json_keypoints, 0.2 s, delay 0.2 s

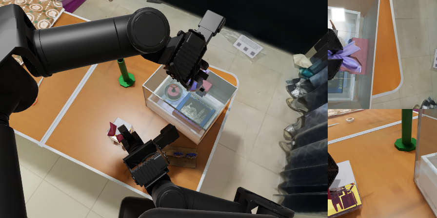R 341 220 80, 55 54 -63, -46 -44 -77, 0. L 507 1 229, 38 -18 -91, -42 -91 0, 15. Camera 145 46 813, 37 6 -93, 15 -99 0
{"right": {"points": [274.5, 155.2, 156.2, 345.2, 224.8, 88.0, 336.1, 216.0, 72.5]}, "left": {"points": [461.3, 22.8, 337.3, 500.1, -14.4, 228.7, 514.7, 16.9, 228.6]}}

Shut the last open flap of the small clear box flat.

{"right": {"points": [260.9, 138.6, 186.1, 331.3, 207.7, 117.0, 322.1, 198.8, 101.6]}, "left": {"points": [460.7, 27.3, 326.4, 502.4, -3.4, 217.7, 510.9, 14.7, 217.7]}}
